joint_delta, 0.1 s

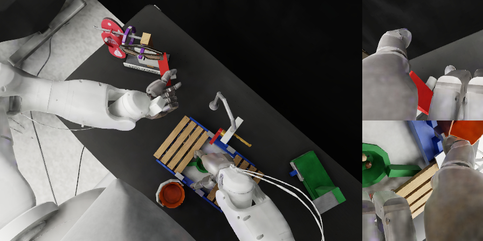R joints 89 -33 -28 98 -86 13 -8, 316 -4 78, -41 8 -91, -78 -54 30, 90, tips -58 -49 198, -55 -154 197, -19 -80 96, 0 -82 92, 20 -87 81. L joints 68 -67 -4 111 85 -20 34, 483 248 170, 99 -12 0, -3 -30 -95, 65, tips -51 65 200, -50 140 200, -17 78 100, 1 80 93, 21 83 84. Camera 261 25 998, 15 14 -98, 68 -73 0

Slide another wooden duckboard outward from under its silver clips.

R495519506494509502486503t500500500i500501500l500500500 L500500500500500500500502t500500500i500500500r500500500
